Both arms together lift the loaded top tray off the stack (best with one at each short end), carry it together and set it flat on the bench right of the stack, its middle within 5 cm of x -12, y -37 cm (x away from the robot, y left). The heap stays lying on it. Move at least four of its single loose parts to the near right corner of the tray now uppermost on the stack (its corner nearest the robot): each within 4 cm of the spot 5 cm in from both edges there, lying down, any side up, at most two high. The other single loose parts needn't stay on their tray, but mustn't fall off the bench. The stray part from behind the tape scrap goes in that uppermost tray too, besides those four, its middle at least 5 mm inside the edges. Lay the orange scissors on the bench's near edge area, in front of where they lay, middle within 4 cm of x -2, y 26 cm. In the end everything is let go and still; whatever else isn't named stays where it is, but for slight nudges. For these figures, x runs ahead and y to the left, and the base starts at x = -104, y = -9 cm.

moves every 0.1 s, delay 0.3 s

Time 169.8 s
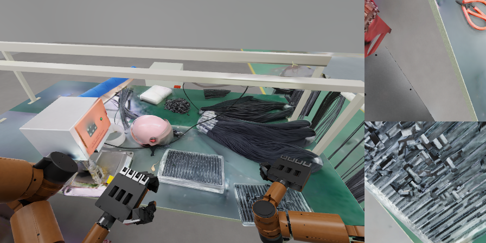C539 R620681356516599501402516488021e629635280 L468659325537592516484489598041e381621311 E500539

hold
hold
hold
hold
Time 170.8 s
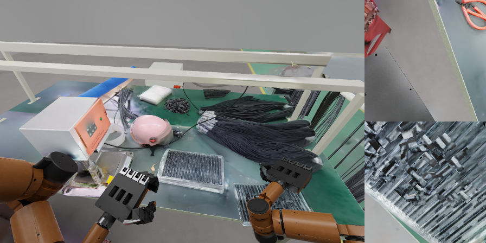C539 R621684354516599499401516498041e623635281 L468659325537592516484489598041e381621311 E500539

R501504495500507500500
R501504496501506500500
R501504497501506500500
R500503497500506500500
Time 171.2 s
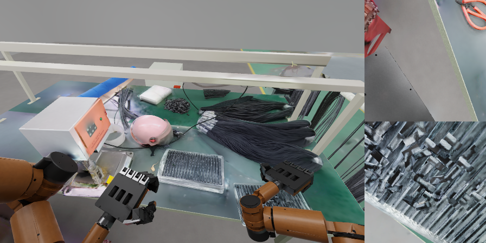C539 R621686352515599498402515511041e615635282 L468659325537592516484489598041e381621311 E500539

R500503497500505500500
R500503498500504501500
R500502498500504501500
R500502498500503500500
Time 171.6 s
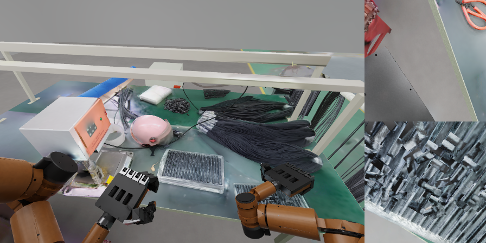C539 R622688350515599497403515520041e610634284 L468659325537592516484489598041e381621311 E500539

R500502498500503500500
R501502498500503500500
R501501499500503500500
R500501499
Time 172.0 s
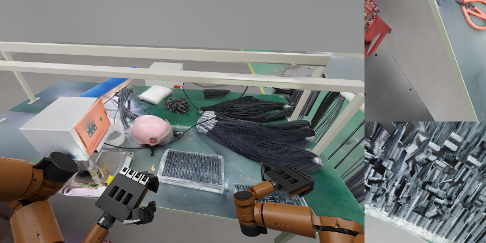C539 R622689349514599497404514525041e607633285 L468659325537592516484489598041e381621311 E500539

R500501499500502500500
R500502498500503500500
R500502498500503500500
hold
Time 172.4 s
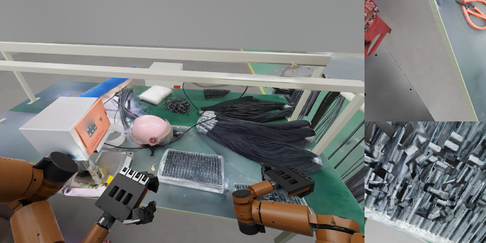C539 R622689349514599496405514529041e605633286 L468659325537592516484489598041e381621311 E500539

R500501499501502500500
R500502498501503500500
R500501498500503500500e498496507
R500501499e499496508
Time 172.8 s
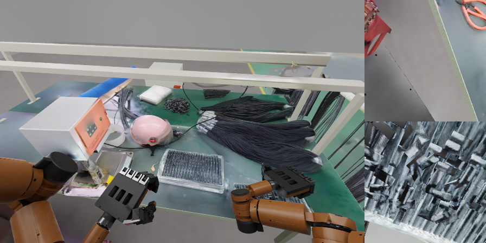C539 R623690348514599496407514533041e603632287 L468659325537592516484489598041e381621311 E500539

R501500501500501500500
hold
hold
hold
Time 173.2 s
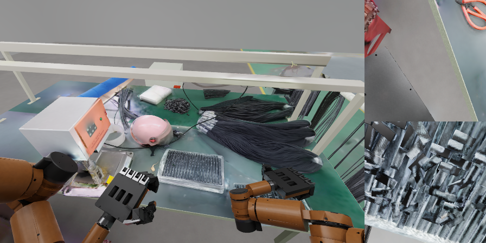C539 R623691347513599496408514536041e602631289 L468659325537592516484489598041e381621311 E500539

hold
R500502500
R500504500
R499504500
R499503500
R500503500
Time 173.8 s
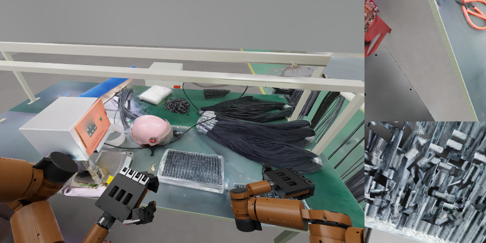C539 R623692347513599496408514537041e601630289 L468659325537592516484489598041e381621311 E500539

R500503500
hold
R501501500
R502501499
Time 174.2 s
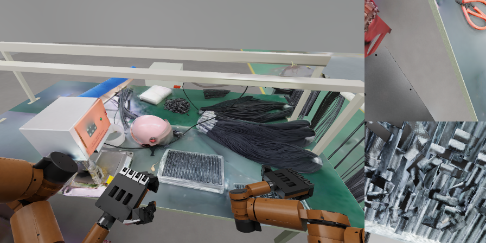C539 R623693347513599496408514537041e600630289 L468659325537592516484489598041e381621311 E500539

R502500499
R502501499
R503501499e504498505
R503501499e504498505
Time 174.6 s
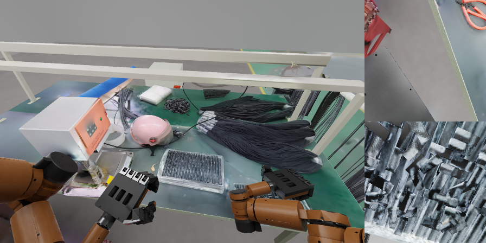C539 R623693347513599496408514537041e600630289 L468659325537592516484489598041e381621311 E500539

R502499501
R500500499
R501501499
R501502500500501500495
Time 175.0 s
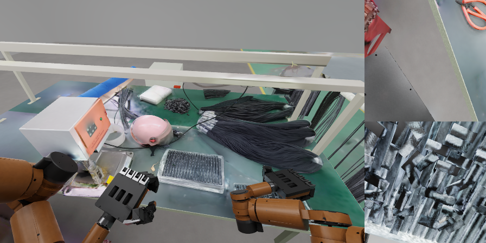C539 R624694347513599496408514537041e602630290 L468659325537592516484489598041e381621311 E500539

R500502500500501500495
R499502500500500500495
R500502500500500500495
R500501500500500500495
